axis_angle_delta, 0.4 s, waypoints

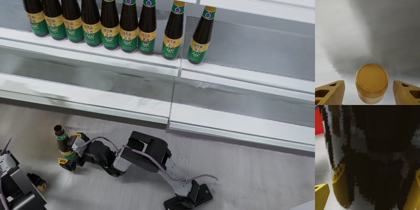R 374 158 77, 66 73 -19, 75 -67 1, 93. L 248 318 29, -30 -14 -95, 63 -77 -9, 54. Camera -130 81 1108, 46 -30 -84, -41 -91 10

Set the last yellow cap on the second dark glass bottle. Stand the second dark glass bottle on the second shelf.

right position: 0.2 -0.2 0.0; rotation: 0.16 0.71 -0.69 0.7; gripper: 9.4
left position: 1.1 -0.2 -0.3; rotation: -0.83 0.55 0.00 12.8; gripper: 5.4
